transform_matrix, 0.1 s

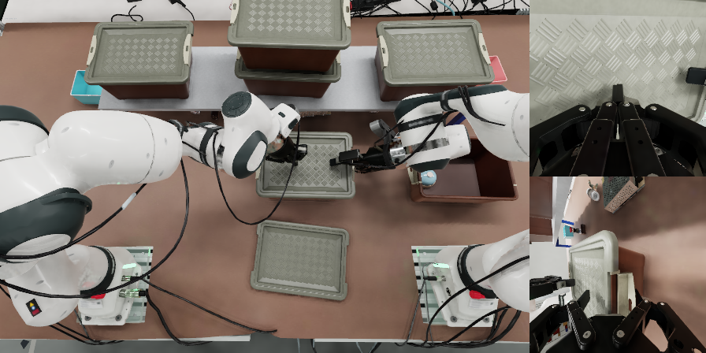R 306 -175 99, 5 76 -65, -2 -65 -76, 88. L 306 -39 148, -2 -41 -91, -3 -91 41, 1. Camera -43 32 1036, 32 2 -95, 0 -100 -3
right matrix: 0.999 -0.015 0.051 0.306 -0.049 -0.646 0.762 -0.175 0.022 -0.763 -0.646 0.099; gripper: 0.088
left matrix: 0.999 -0.031 -0.016 0.306 -0.035 -0.913 -0.406 -0.039 -0.002 0.407 -0.914 0.148; gripper: 0.001

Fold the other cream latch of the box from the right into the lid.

right matrix: 0.998 -0.018 0.054 0.305 -0.053 -0.641 0.765 -0.175 0.021 -0.767 -0.641 0.104
left gripper: 0.000
